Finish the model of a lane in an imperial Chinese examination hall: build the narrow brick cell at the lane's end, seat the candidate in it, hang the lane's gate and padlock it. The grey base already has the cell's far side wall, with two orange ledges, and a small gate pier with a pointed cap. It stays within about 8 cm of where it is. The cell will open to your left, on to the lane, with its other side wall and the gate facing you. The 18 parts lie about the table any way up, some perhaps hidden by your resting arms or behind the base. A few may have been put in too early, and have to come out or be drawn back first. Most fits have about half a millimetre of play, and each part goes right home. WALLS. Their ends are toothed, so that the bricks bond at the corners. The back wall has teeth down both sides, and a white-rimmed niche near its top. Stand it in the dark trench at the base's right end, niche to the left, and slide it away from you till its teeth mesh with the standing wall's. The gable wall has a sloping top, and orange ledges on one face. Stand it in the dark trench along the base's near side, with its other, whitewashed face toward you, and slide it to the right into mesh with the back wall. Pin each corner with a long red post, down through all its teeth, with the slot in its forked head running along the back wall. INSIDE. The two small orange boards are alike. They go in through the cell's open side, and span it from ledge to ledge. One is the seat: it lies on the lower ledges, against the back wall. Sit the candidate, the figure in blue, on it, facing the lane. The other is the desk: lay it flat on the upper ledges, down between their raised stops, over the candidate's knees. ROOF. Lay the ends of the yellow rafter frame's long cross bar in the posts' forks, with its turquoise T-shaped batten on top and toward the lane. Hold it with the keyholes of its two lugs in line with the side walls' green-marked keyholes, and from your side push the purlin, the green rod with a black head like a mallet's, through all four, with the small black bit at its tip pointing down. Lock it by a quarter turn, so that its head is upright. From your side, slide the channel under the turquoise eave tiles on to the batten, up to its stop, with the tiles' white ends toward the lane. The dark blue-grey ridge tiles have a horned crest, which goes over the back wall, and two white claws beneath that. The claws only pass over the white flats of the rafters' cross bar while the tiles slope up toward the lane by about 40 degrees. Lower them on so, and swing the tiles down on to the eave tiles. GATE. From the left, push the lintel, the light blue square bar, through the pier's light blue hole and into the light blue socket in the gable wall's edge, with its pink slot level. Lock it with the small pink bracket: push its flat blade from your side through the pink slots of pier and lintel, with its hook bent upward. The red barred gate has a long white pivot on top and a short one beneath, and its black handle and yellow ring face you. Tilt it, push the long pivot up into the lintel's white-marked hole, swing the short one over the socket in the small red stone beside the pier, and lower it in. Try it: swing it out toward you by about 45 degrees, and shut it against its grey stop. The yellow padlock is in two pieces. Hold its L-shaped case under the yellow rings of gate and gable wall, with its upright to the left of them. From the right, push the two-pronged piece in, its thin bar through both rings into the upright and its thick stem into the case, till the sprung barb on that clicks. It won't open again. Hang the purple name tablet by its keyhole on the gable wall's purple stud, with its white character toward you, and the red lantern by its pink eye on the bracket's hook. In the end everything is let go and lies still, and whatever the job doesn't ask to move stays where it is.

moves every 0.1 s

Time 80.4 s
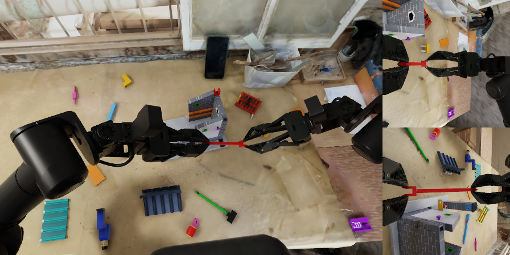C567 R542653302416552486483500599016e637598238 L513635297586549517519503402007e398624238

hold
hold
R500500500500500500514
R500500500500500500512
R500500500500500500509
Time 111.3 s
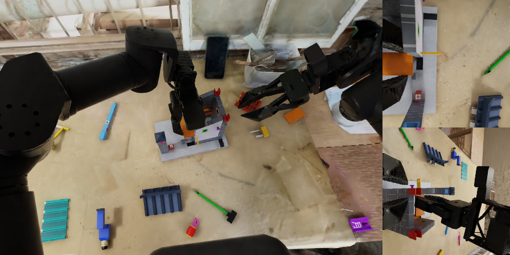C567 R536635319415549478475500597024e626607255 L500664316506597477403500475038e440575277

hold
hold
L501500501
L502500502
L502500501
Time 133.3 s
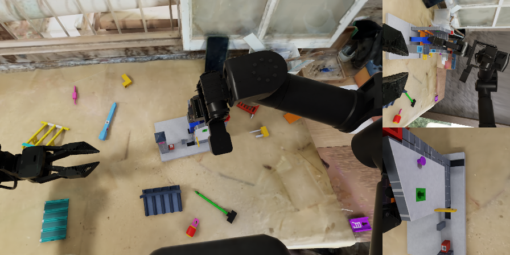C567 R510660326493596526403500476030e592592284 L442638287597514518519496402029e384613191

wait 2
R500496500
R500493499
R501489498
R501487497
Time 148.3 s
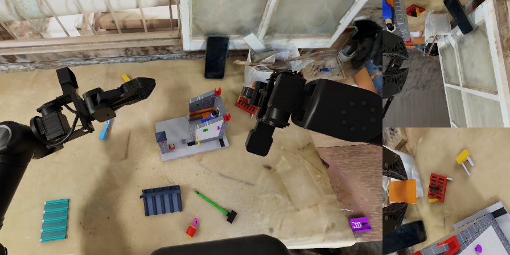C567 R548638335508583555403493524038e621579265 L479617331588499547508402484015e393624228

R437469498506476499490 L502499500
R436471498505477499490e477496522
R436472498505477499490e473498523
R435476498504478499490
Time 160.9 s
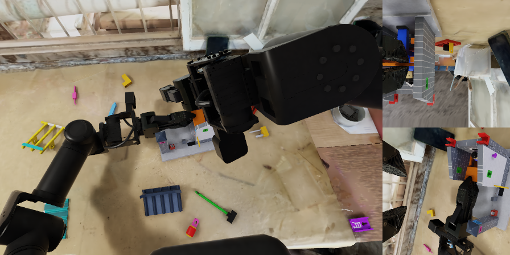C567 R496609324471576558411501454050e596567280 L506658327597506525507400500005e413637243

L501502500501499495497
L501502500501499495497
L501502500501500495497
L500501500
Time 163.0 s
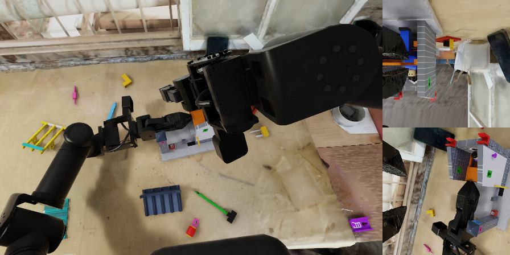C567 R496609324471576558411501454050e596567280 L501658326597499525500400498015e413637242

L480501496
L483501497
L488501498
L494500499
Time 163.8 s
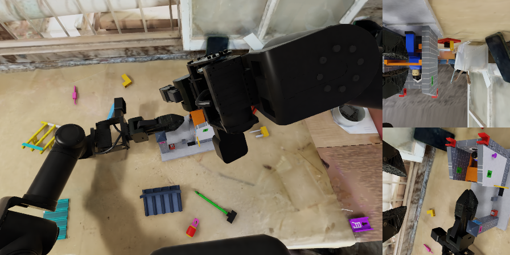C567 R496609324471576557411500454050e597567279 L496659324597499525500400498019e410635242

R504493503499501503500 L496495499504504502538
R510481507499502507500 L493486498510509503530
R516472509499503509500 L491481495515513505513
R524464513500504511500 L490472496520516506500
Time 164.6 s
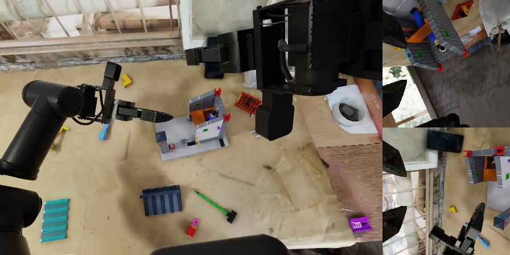C567 R509588330458569559411479460050e611567271 L489640315598510481499415448053e407617255

R510491504500501503500 L505455465524528499500
R505497501 L516463455521528495500
L524472449518526493500
L531495445520522496500
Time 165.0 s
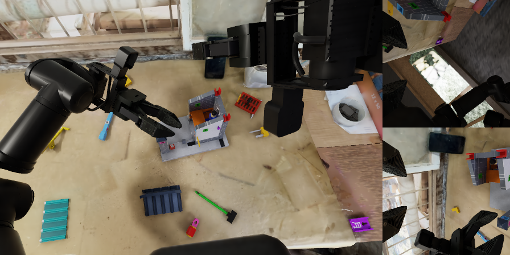C567 R511587331457569559411478461050e612568270 L497627297585516450471435430053e407611258

L534510445525519499500
L533525446529515503500
L532533449531513506500
L529539452531513508500
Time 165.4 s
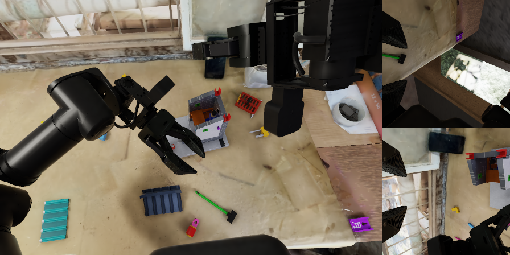C567 R511587331457569559411478461050e612568270 L510637278572544447459465416053e405613255

L529542454530512509500e504509499
L527545457527511508500e509512502
L528547457523511507500
L523547464516508505500
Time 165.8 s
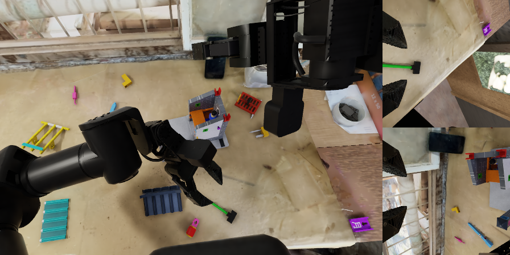C567 R511587331457569559411478461050e612568270 L521656265559570460450493413053e408617256

L520544469510507502500
L514537479504504500500
L512531483501503498500
L507522491
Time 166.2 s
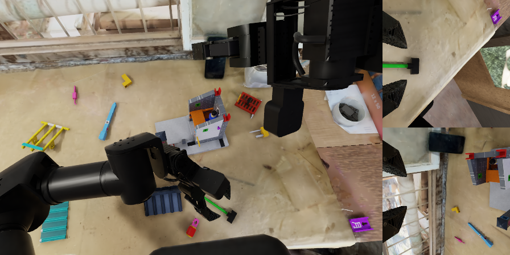C567 R511587331457569559411478461050e612568270 L527670258558573463446500416053e411622255

L504515493
L503506497
L501502498
hold
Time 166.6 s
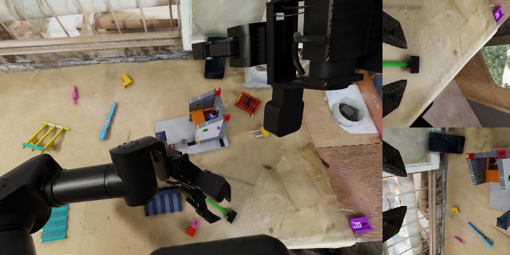C567 R511587331457569559411478461050e612568270 L528672257558573462446499416053e412623255

hold
L497498501502501501472
L493495503503501503472
L484490512506502507477
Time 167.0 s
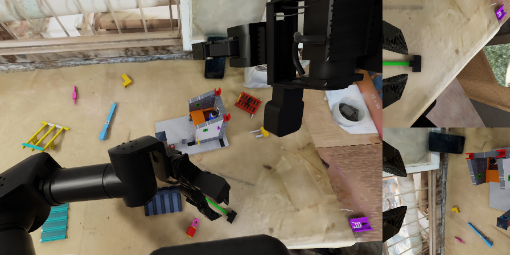C567 R511587331457569559411478461050e612568270 L525671258555575464445500416031e411621256

L477487520509504509490
L475492522509502509500
L475501518506499508500
L482506510503498506500
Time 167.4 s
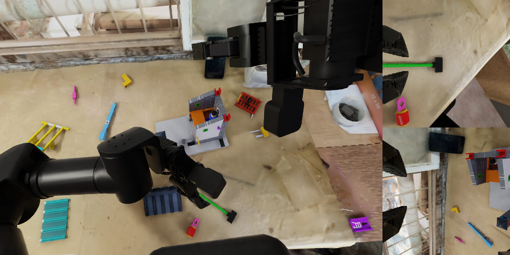C567 R511587331457569559411478461050e612568270 L516670265545584471444501417025e409614258

L489506504501498503500
L495503500
L498501500
hold
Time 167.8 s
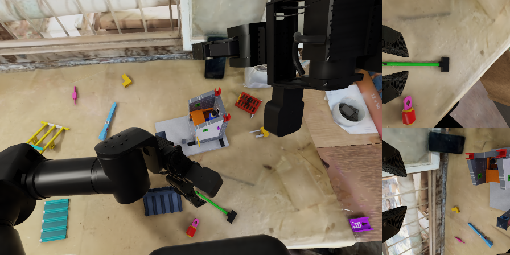C567 R511587331457569559411478461050e612568270 L514671266544585472445500416025e408613258

hold
L496500501501500501500
L493500504
L487500508501500502500
L484499512502500503500
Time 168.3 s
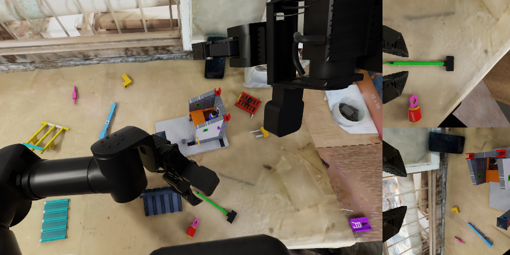C567 R511587331457569559411478461050e612568270 L511671267542587473445500417025e407612257

L487499510
L491499507
L495500503
L498500502
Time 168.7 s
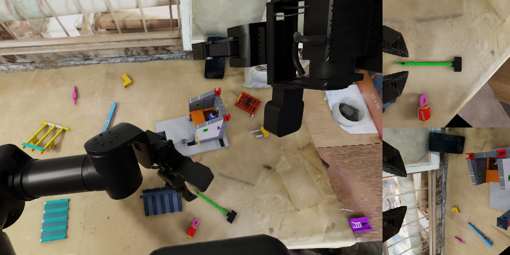C567 R511587331457569559411478461050e612568270 L508670270541587474445500416025e405610256

hold
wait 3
L502505498
L504510497
L507514495
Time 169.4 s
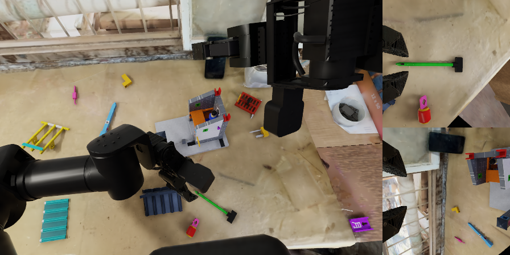C567 R511587331457569559411478461050e612568270 L508673270541588474445501416025e405611256

L508515494
L507514493
L506513494
L504509496
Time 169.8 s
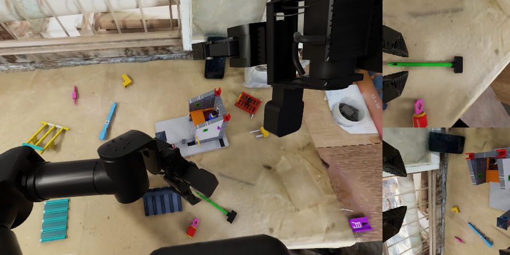C567 R511587331457569559411478461050e612568270 L511678268541587474445501417025e407614257

L503507497
L502504499500500501476
L501502498500500501475
L501500499500500500483
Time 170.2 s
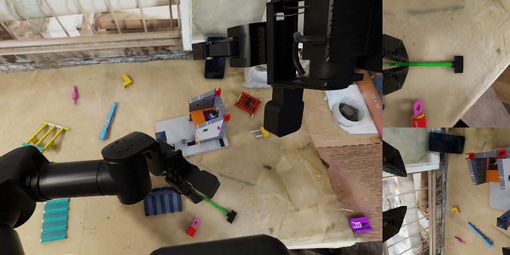C567 R511587331457569559411478461050e612568270 L511679267540588474445500416007e408614257

L501500500500500500494
L501500500500500500494
L501500500500500500494
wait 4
L500494500
L500488500
L501480503501501499494
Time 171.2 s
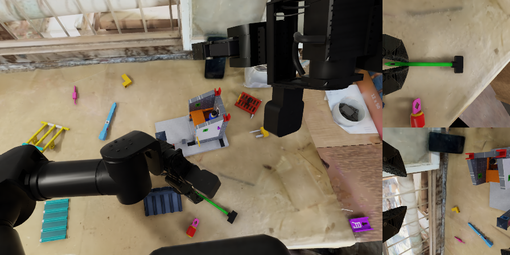C567 R511587331457569559411478461050e613568270 L511676267540588473445500417007e408613258

L501477507502501498494
R500506497499497502470 L501471521507503495494
R500511493497494503470 L501468532511505493494
R506523483496489506477 L499460544516505492494
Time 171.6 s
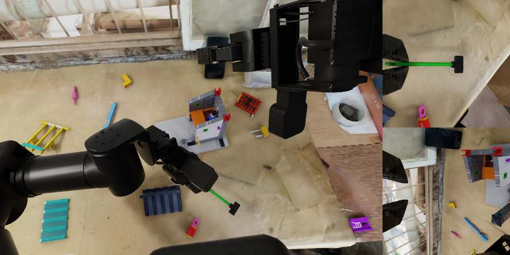C567 R510590328450568554415473454026e616571268 L512665276545587481441513421007e405608257

R509530475496485509491 L498453549518505491494
R522540466496484509500 L495448552520503491494
R528544458496483510500 L493448551521502492494
R533544462494486509500 L492448550522502493494
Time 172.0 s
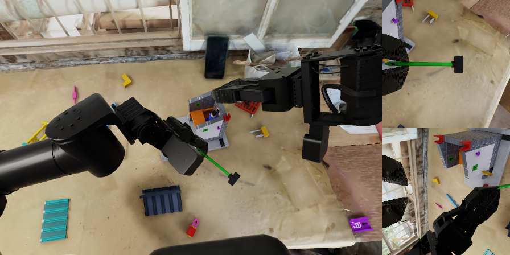C567 R517604313429561534434459436021e629580254 L511645295555584502440541432007e400602255

R535544467491488508500e526519455 L490448550522502493494e490492491
R531541475488489509500e517515467 L488453545521504494494e491494492
R527542479485490510500 L487458540519505496494
R516539485489491511500 L487467532517506498494
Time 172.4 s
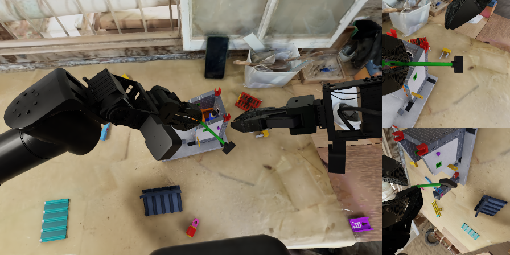C567 R527618303416553512454441434021e636586242 L507627312561576521439563452007e397599252

R507536488494492511500 L487471527516507498494
R498526490497494507500 L489482517511506499494
R494517493499497504500 L492489511507504500494
R494506497 L496494505503502500494
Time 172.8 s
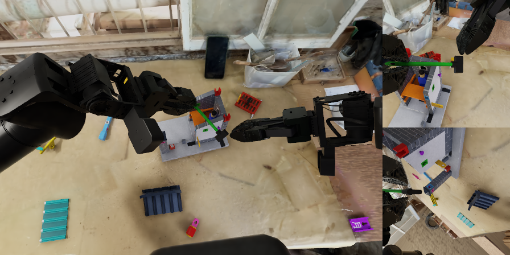C567 R527627300411545504464435433021e637588239 L503621318564572527436569466007e396597251

R498504498 L498497503
L499498501
hold
hold
R495503500
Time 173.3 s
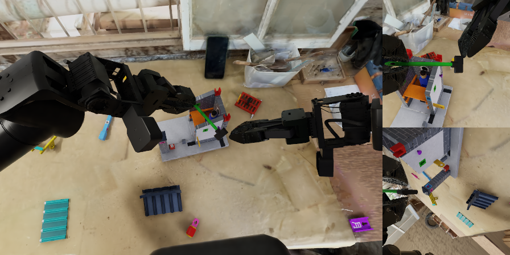C567 R526627300411545504465435433021e637588239 L503620318564572527436569466007e396597251

R491505499499501499500
R487507498
R485507498499501500500
R486507498
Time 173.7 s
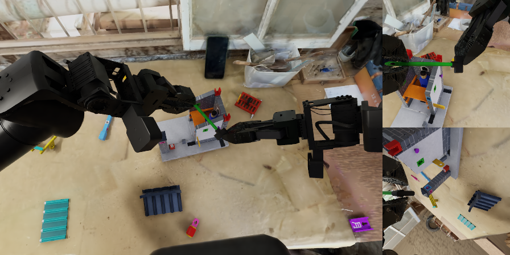C567 R522630300411545506463435434021e636590241 L503620318564572527436569466007e396597251

R488507497
R490505499
R492503499
R496501499500500500480
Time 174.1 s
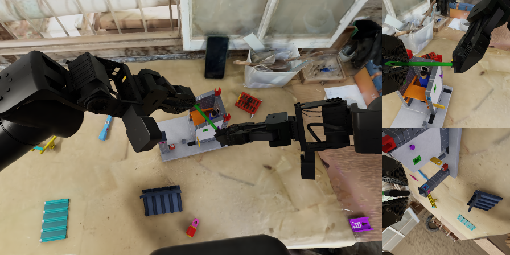C567 R519631300411545505463435434017e635591243 L503620318564572527436569466007e396597251

R498500499500500500480
R499500499500500500487
R500501500500500500493
R500501500500500500493
R500501500500500500493
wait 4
L500500500500500500514
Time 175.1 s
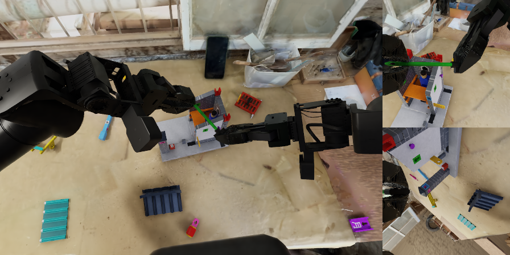C567 R519631300411545505463434434009e635591243 L503620318564572527436569466008e396597251

L500500500500500500512
L500500500500500500510
hold
hold
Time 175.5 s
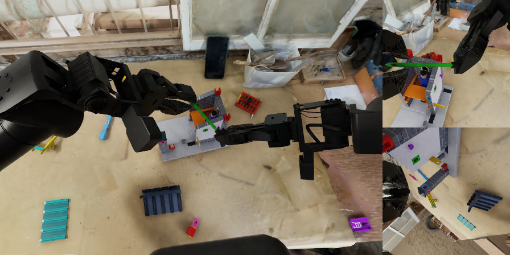C567 R519632300411545505463434434009e635591243 L503620318564572527436569466018e395597250

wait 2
L498498499
L495495498
L491491497
L489489496
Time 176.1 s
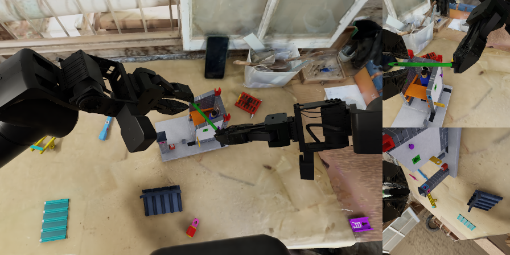C567 R519632300411545505463434434009e635591243 L501617317564572527436569466018e394596249

L486485495
L484482494
L487485496
L491490498
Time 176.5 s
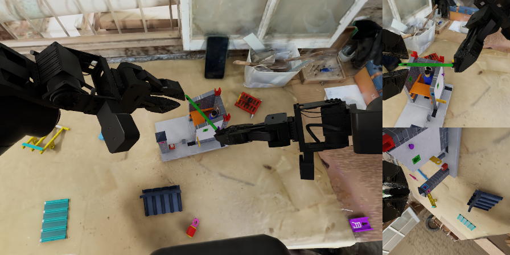C567 R519632300411545505463434434009e635591243 L496612315564572527436569466018e392593246

L496497498
L498499500
hold
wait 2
R503497503 L496500498502502503506
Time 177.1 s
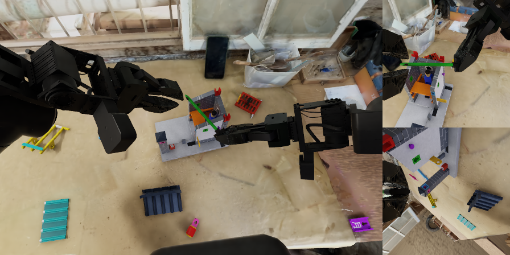C567 R519632300411545505463434434009e635591243 L495611315564572527435569467018e391593245

R507494506501502499493 L492499497503504505506
R516485516503505499493 L478501496507507509505
R525480522504506498493 L465504495510510512500
R532475529505508498493 L450511495511510511500
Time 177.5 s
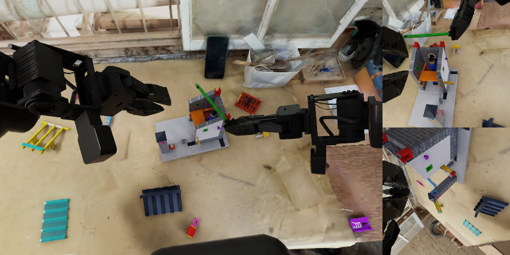C567 R526626306413547512457438435009e637589241 L485612312557578527423562484023e389591241

R534472532506509498493 L440518496510509509500
R530476527505508498493 L435525498508505506500
R524480522504506499493 L436527499506502504500
R516487515503504499493 L435529499504501504500
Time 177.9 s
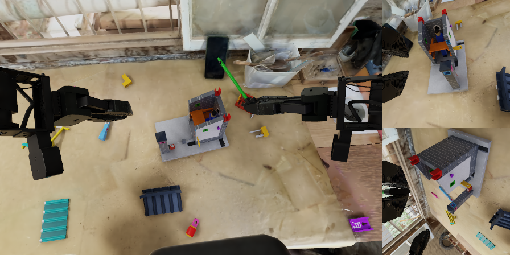C567 R536617316415548523450442435009e638585238 L460621310552579532417556498023e382591228

R511491510502503499492 L435530500504500504500
R505497504 L436530501504500504500
R502499502 L435530501503500506500
L435529502503500508500
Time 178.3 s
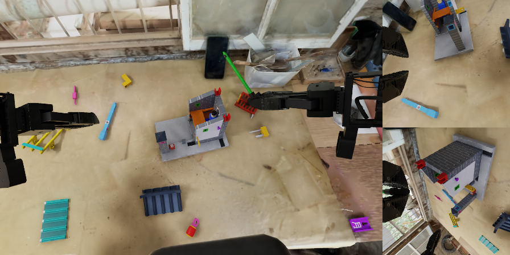C567 R538616317416548525448444436009e638585237 L434633310547581537413549503023e380590218

L437528502503501509500
L439526501503502511500e499502494
L442525502503502512500
L447524501503503512500
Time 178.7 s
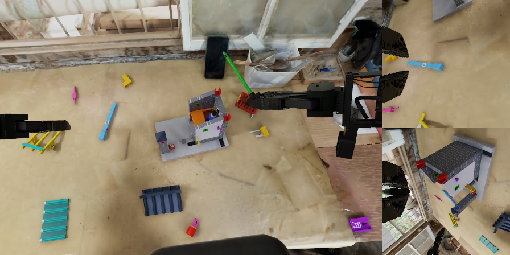C567 R538616318416548525448443436009e638585237 L409644311534585540406533508023e379589215

L449524500503503512500
L449524500503504513500
L448526500503505514500
L452527499503506513500
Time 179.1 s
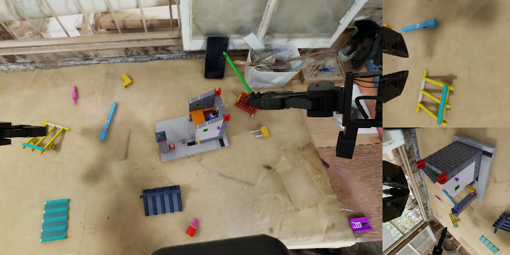C567 R538616318416548525448444436009e638585237 L387653312519588543402514516023e379588211

L455530498502506513500
L465529498500506510500
L475527498500506506500
L487520500500504503500
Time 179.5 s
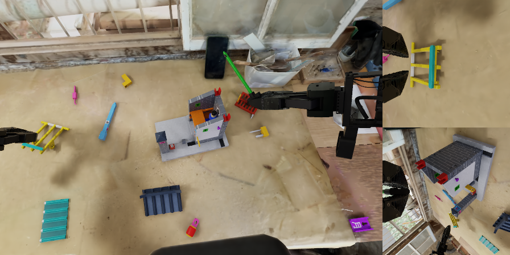C567 R538616318416548525448444436009e638585237 L374663313511589544403501524023e378588209

L495517498499503502500
L501509500
L502505499
L502502500
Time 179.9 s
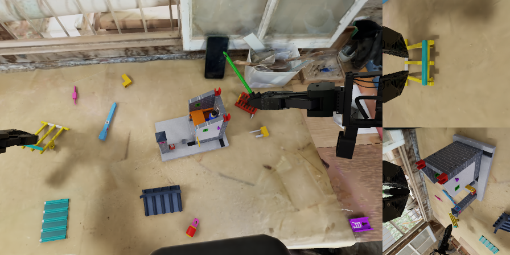C567 R538616318416548525448444436009e638585237 L373665313511589543403499526023e378589209

L502502500
L501502500
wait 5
L501505502
L503510505
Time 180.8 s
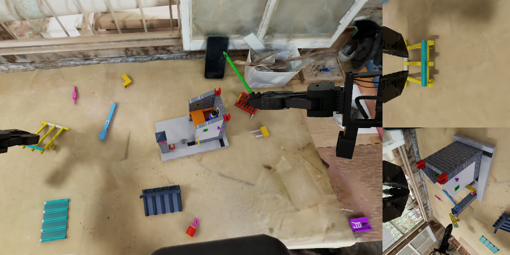C567 R538616318416548526448444436009e638585237 L374667313511589543403500526023e379589210

L503515506
L503516507
L502515506
L502513506
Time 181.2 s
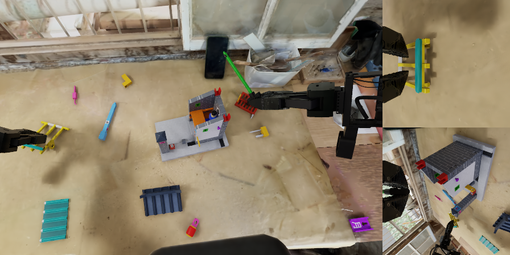C567 R538616318416548526448444436009e638585237 L375673316512589543404500526023e379592212

L500509504
L500506503
L499503501500499500477
L500501500500499500477
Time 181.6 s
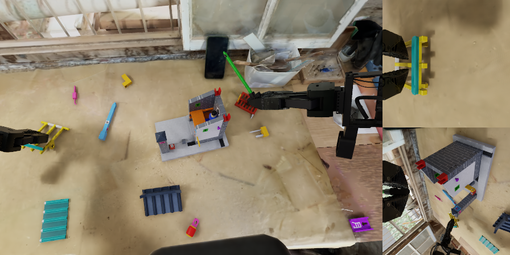C567 R538616318416548526448444436009e638585237 L375675317511589543403500526012e379593214

L500500500500500500484
L499500500500500500494
L499500500500500500494
L500500500500500500494
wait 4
L500494500
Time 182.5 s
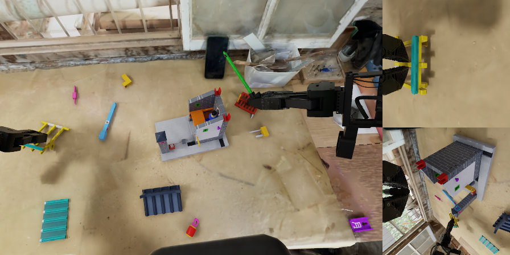C567 R538616318416548526448444436009e638585237 L375675317511590543403500526007e379593214

L500488500
L503481502
L505477504501501499494
L521476509502506497494
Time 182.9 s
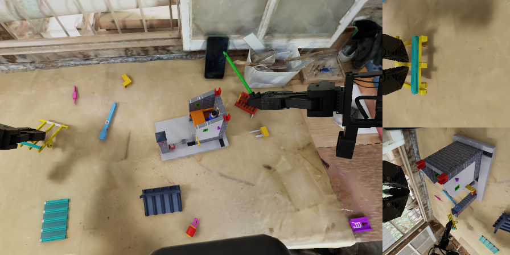C567 R538616318416548526448444436009e638585237 L378669317514590542404502528007e379593214

L534478512503510496494
L552476515503514495494
L559473515504515494494
L565471515505516493494
